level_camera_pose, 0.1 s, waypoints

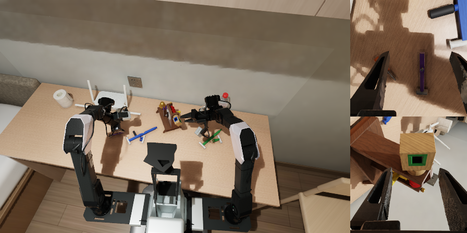R 62 811 526, -87 47 15, -49 -86 -13, 49. L -288 901 537, 31 92 25, 26 17 -95, 66. Camera 989, 1 83 56, 100 -2 0
R515703382413547515451414487049 L428725384531592525526517405066

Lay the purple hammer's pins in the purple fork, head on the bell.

R516702381412546514452413486050 L413732381510599505531502405066
